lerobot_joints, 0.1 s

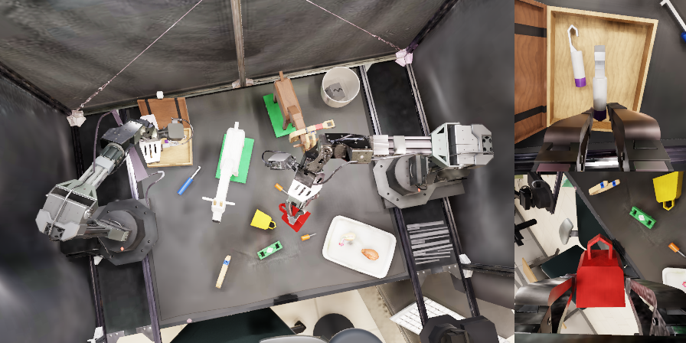R joints -11 -3 5 44 74 29, -64 -55 311, -61 38 -69, 43 -57 -70, 50. L joints 59 -2 39 -1 52 59, 250 318 67, -4 -2 -100, -100 3 4, 13. Camera -89 61 1346, 15 -4 -99, -19 -98 1
{"right_j1.pos": -11.2, "right_j2.pos": -3.0, "right_j3.pos": 5.1, "right_j4.pos": 43.7, "right_j5.pos": 73.9, "right_j6.pos": 28.8, "right_grip.pos": 69, "left_j1.pos": 59.0, "left_j2.pos": -2.2, "left_j3.pos": 38.6, "left_j4.pos": -0.8, "left_j5.pos": 52.2, "left_j6.pos": 58.7, "left_grip.pos": 17}

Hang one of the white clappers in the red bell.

{"right_j1.pos": -10.3, "right_j2.pos": -4.9, "right_j3.pos": 7.3, "right_j4.pos": 42.4, "right_j5.pos": 71.3, "right_j6.pos": 24.7, "right_grip.pos": 55, "left_j1.pos": 57.3, "left_j2.pos": -4.2, "left_j3.pos": 34.9, "left_j4.pos": -5.1, "left_j5.pos": 57.1, "left_j6.pos": 61.8, "left_grip.pos": 0}
